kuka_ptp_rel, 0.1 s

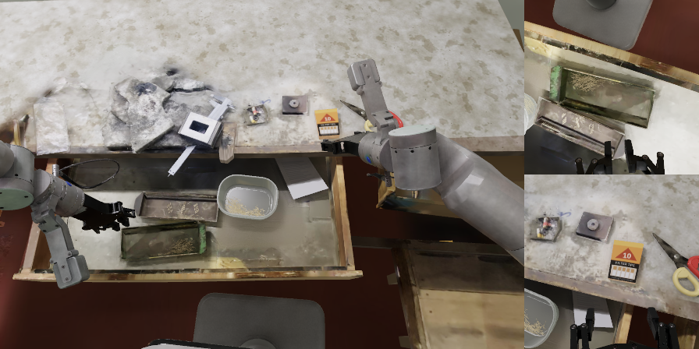R joints 78 56 -75 -113 127 44 -55, 495 -169 225, 57 18 -80, 31 -95 0, 65. L joints -122 85 128 -113 -2 -41 -73, 311 303 147, -1 -26 -97, -37 90 -24, 16. Camera 134 -12 843, 40 2 -92, 5 -100 0

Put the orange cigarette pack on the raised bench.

R: PTP_REL {A1 -0.22, A2 0.48, A3 0.22, A4 -0.52, A5 -0.06, A6 -0.03, A7 0.07}
R: GRIP(65.7)
L: GRIP(17.7)
